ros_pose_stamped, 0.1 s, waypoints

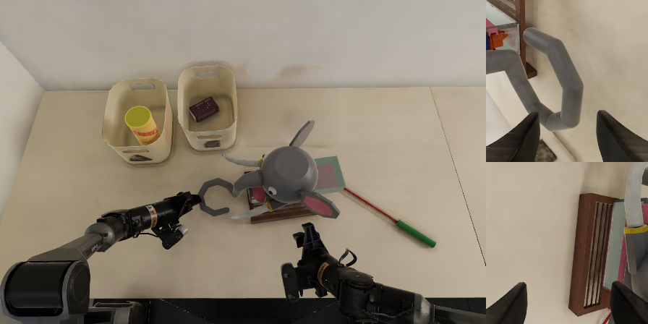R 146 -119 156, 48 26 -83, 82 20 54, 60. L 280 159 88, 44 -61 -65, -23 63 -74, 41. Camera 21 8 915, 42 1 -91, 0 -100 -1
right_pose: {position: {x: 0.1463, y: -0.1188, z: 0.1560}, orientation: {x: 0.574, y: 0.767, z: 0.261, w: 0.121}}
right_gripper: {position: 0.0597}
left_pose: {position: {x: 0.2800, y: 0.1592, z: 0.0882}, orientation: {x: -0.199, y: 0.887, z: -0.383, w: 0.163}}
left_gripper: {position: 0.0414}

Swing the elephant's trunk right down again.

right_pose: {position: {x: 0.1461, y: -0.1188, z: 0.1557}, orientation: {x: 0.574, y: 0.767, z: 0.259, w: 0.120}}
left_pose: {position: {x: 0.2649, y: 0.1733, z: 0.1148}, orientation: {x: -0.197, y: 0.888, z: -0.383, w: 0.159}}
left_gripper: {position: 0.0420}
